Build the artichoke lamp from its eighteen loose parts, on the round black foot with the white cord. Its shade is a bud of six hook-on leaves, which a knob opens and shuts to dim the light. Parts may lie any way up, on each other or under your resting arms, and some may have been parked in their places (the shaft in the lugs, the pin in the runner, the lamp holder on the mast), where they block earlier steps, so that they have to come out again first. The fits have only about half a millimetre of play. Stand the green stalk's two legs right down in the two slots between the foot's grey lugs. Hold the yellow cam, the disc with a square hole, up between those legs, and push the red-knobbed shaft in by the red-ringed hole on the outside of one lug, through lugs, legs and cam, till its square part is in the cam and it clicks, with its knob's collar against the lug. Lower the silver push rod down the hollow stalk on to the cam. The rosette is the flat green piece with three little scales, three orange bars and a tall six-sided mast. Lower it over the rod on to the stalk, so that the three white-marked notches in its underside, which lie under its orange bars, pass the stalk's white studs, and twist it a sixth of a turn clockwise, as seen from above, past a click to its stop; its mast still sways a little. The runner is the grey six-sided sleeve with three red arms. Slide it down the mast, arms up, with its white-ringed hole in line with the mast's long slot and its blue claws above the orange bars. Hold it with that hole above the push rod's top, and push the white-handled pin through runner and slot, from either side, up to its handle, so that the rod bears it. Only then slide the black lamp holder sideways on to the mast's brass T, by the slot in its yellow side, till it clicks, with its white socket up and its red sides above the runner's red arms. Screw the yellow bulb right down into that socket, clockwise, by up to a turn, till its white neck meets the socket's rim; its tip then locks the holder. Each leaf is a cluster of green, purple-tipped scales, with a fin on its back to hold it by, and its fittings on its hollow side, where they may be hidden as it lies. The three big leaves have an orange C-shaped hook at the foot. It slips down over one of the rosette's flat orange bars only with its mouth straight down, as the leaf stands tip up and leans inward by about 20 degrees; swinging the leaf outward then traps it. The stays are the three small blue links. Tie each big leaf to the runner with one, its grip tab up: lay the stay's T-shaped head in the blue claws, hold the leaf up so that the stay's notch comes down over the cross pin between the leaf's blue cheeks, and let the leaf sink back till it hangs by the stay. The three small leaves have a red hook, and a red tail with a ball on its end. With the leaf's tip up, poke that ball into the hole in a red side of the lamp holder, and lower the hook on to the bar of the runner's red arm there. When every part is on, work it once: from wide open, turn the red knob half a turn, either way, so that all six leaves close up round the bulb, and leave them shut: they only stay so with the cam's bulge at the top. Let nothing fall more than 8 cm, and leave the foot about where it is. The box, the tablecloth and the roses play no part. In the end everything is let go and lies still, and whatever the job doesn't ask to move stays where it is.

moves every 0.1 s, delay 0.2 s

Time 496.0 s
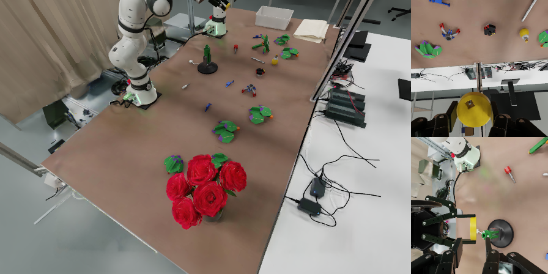C553 R541597563472580553574554459036e451566491 L537612572572556460552494585048e541550704

R496501500 L500496495498500497490
R497501499 L500496495498500497490
L500496494498500497490
L500496495498500497490
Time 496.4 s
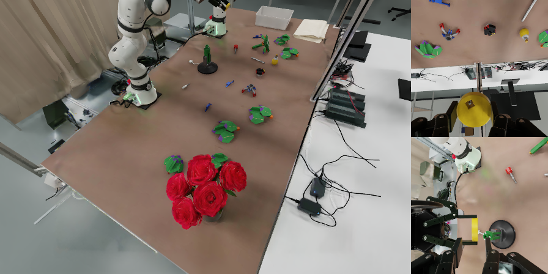C553 R540597564472580553573554458036e450565491 L537612572572556460552494585048e540550704

L501496495
L501497495
L501497496
L502497496
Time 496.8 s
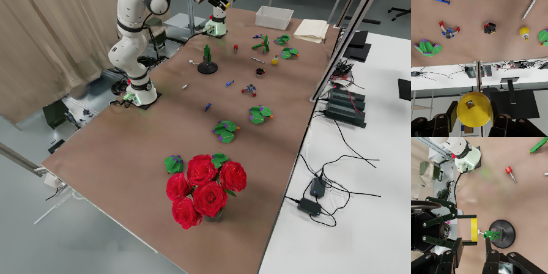C553 R540597564472580553573554458036e449564491 L536612572573555460552494585048e539550704

L502498496
L502498496
L502498496
L502498496
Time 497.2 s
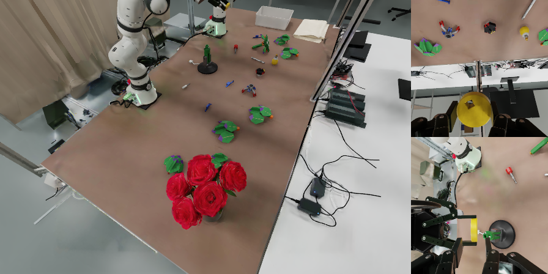C553 R540597563472580553573554459036e449564491 L536611571574554459552494585048e539550704

L502498496
L502498497
L501499497
L500500498
L500501498
L500501498
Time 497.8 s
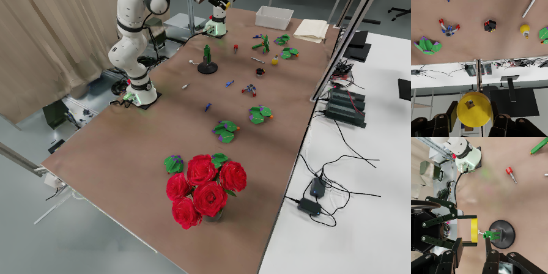C553 R540597563472580553573554459036e449564491 L537611571574553459552494585048e539550704

L500501498
hold
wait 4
R498506505500500499500
R495513510499500498500
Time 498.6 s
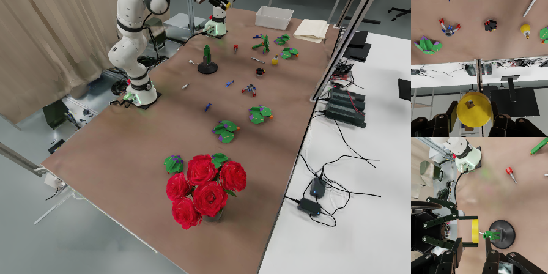C553 R540597563472580553573554459036e449564491 L537611571574553459552494585048e539550704

R492518513498499497500
R490519513498499497500
R490516510498500497500
R492513507498500498500
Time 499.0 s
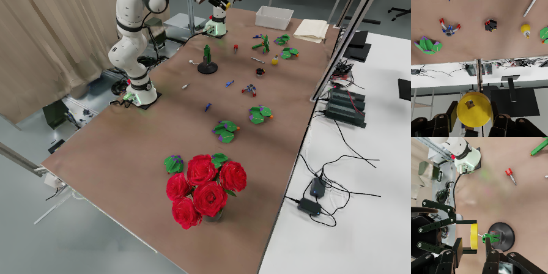C553 R539601567473580553575552459036e447563492 L537611570574553459552494585048e539550704

R493510504
R495508503
R496507503
R497506504
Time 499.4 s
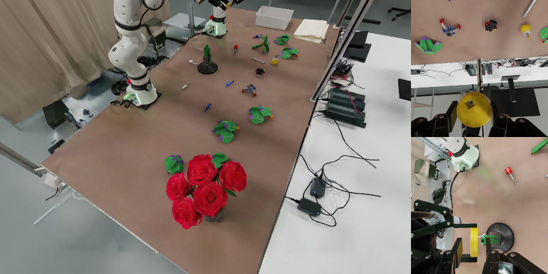C553 R537606570474582552575551458036e444561493 L537611570574553459552494585048e539550704

R497506504
R497504504
R498501502
R498499501
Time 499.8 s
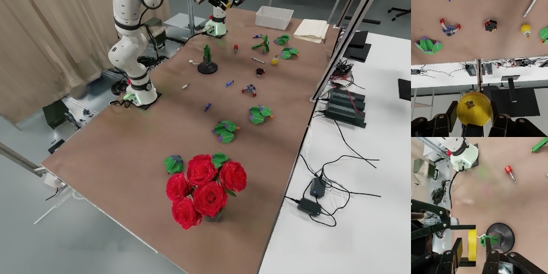C553 R537608571474582552575551458036e443560493 L537611570574553459552494585048e539550704

R499497501
R499497501
R499497501
R499497501
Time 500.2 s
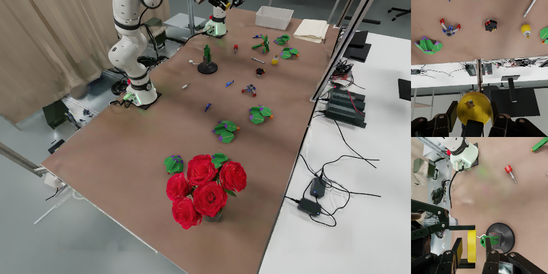C553 R536609571474582552575551458036e443560493 L537611570574553459552494585048e539550704

R499497501
R499496500
R499497500
R500498500
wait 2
R500499500500500500464
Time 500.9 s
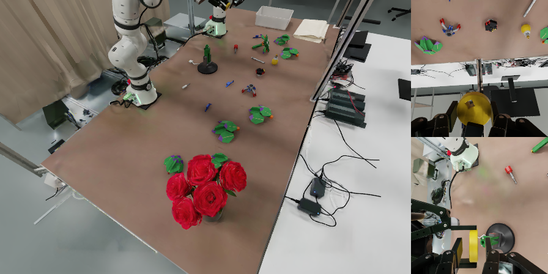C553 R536608571475582552575550458036e442560493 L537611570574553459552494585048e539550704

R500499500500500500464
R500499500500500500466
R500499500500500500483
R500499500500500500488
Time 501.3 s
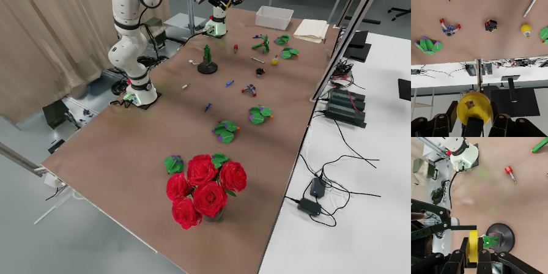C553 R536608571475582552575550458012e442560493 L537611570574553459552494585048e539550704

R500499500500500500488
R500499500500500500488
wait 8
L500500501500500501515
L500500501500500501515
L500500501500500501515
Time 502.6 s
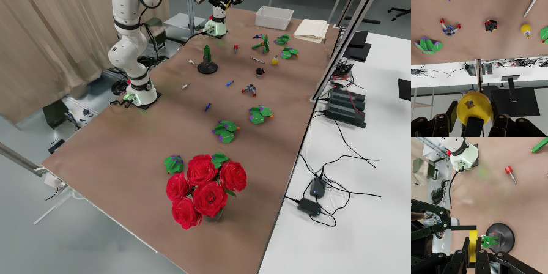C553 R536608571475582552576550458012e442560493 L537611570574553459552494585048e539550704

L500500501500500501509
hold
hold
hold
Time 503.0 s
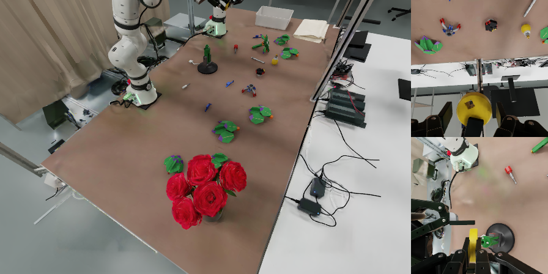C553 R536608571475582552576550458012e442560493 L537611570574554459552494585063e539550704

hold
hold
hold
hold
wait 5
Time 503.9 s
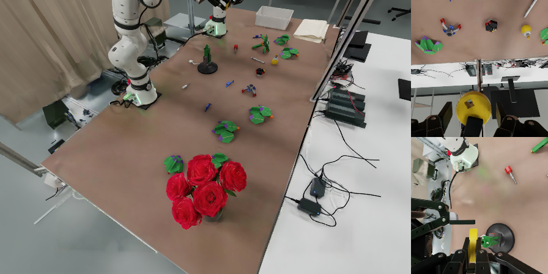C553 R536608571475582552576550458012e442560493 L537611570573554459552495585063e539550704

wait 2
L493497504
L488492507
L482488510
L480486511
L480484510e495499504
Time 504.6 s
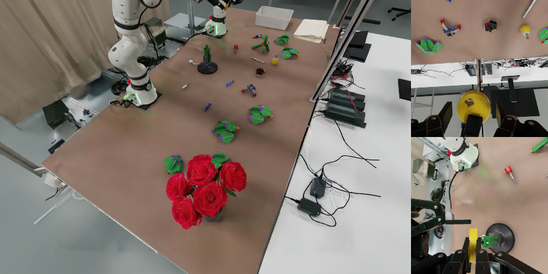C553 R536608571475582552576550458012e442560493 L533609573574553459552494585063e540550705

L480484510e493499504
L487489507
L494495504
hold
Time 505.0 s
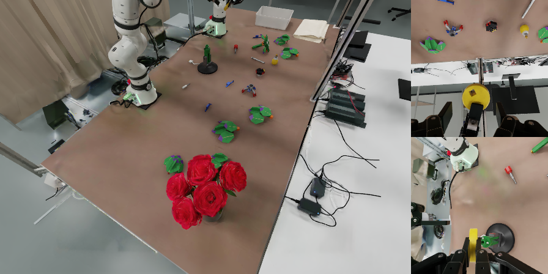C553 R536608571475582552576550458012e442560493 L527604575573553457553495584063e540550705

L502503500
L502503499
L500501498
L498501498
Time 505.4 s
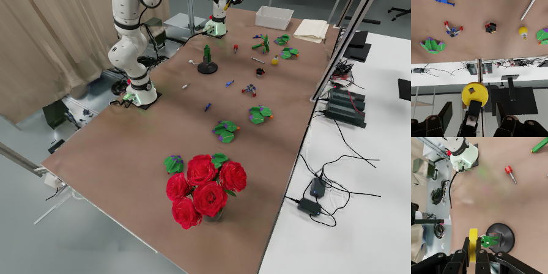C553 R536608571475582552576550458012e442560493 L528604576573554459552495585063e540549706

L497501497
L497501497
L497501497
L497500497
L497500497
L498500497
L498500497
L498500497
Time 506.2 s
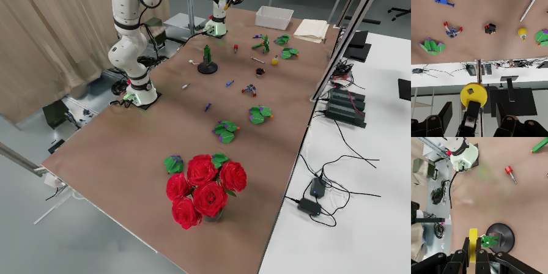C553 R536608571475582552576550458012e443560493 L528604576573554459552495585063e540549706

R501507500500503504490 L499507502501498501500
R501514500500505508490 L500514506500496503500
R502531499499512517490 L502529517499491507500
R503546498498517525490 L504543527498485511500
R501567499495522535490 L505560542497478515500
R499581502493525542490 L507570552497474517500
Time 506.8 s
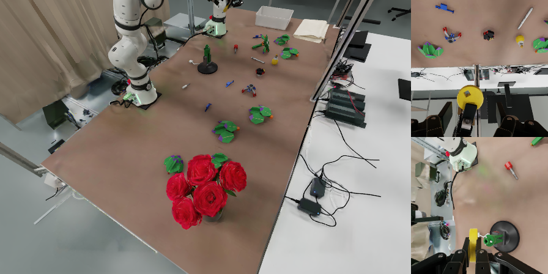C553 R536615570467578554560561448012e448564491 L528612582571562466543500590063e540549706

R494590505489526545490 L507574560496470518500
R491593507487526547490 L507574565496467518500
R485592507484525546490 L508573568496465517500e519501507
R481589507481523546490 L509571569497463516500
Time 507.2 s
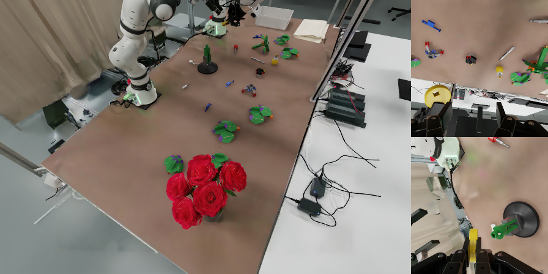C553 R535642570449563559510572431012e459575489 L529634598567573486512507599063e541549707

R476584505479521544490 L517570562497462514500
R474580504477519542490 L524570553496462512500
R474572502478516538490 L534570543496462511500
R473566501478514534490 L542571536496462510500
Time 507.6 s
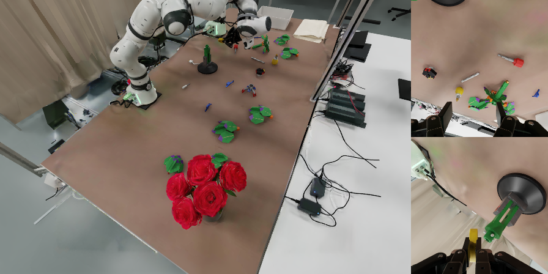C553 R528669571436548560464551422012e470588489 L534654616558581509472509596063e544550707

R475556500480511529490 L547571534497461510493
R476549499481509526490 L549570533497460508493
R479539499484507521490 L547567534497460506494
R483531499486506517490 L544564535497460504500
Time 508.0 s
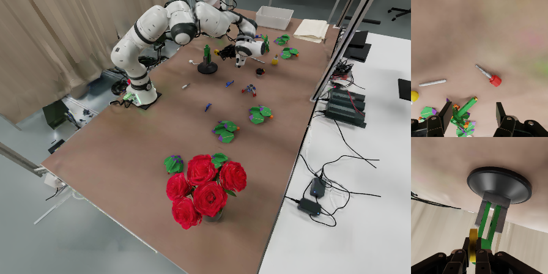C553 R521685571430538560444524420012e475597490 L545671625541587525441505580056e545550707

R486524499488504513490 L539558535497462502500
R488519499490503510490 L536552534498464500500
R491512499493501506490 L531544531498468499500
R494506500495501503490 L530539528499472498500
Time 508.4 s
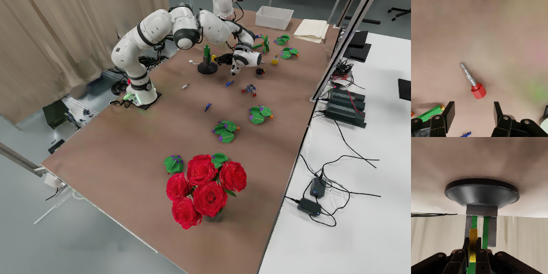C553 R517694570428533560437504422012e477602491 L556690636517591537412498547056e540550703

R496503500496500502490 L526532523500477497500
R497502500497500501490 L525527521500481497500e471507476
R497502500 L521521517500487496500e481506481
R497502500 L515517514500490497500
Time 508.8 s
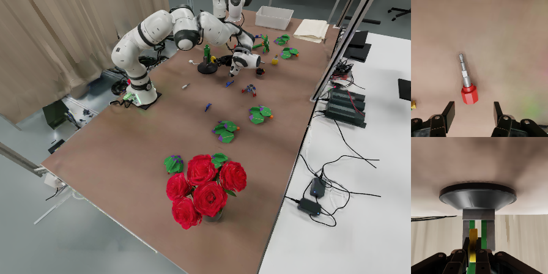C553 R517695570427533560437502423012e477603491 L562699642507592539403498523056e532551697

R497502500 L509511510500493499500
R497502499 L506507507500496499500
R497502499 L505506505
R497501500 L505505504
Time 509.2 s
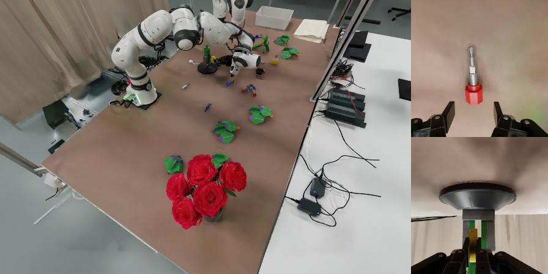C553 R516695570427533560437501423012e477603492 L564701644505592540401498517056e529552695

R498499500 L505505504
R499498499 L506505504
R499498499 L506505504
R499498498 L506505504
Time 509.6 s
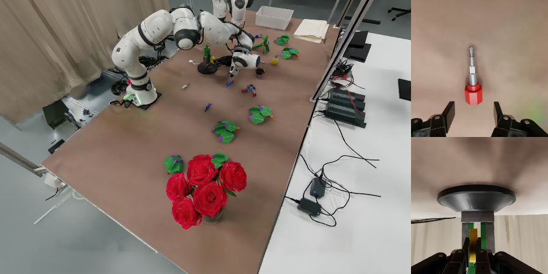C553 R516696570427533560437500422012e477603492 L564701644505592540401498516056e529552694

R499498498 L506505504
R499498499 L506505504
R499497499 L505504505
R499497499 L504503504
R499497499 L502502502
R499497499
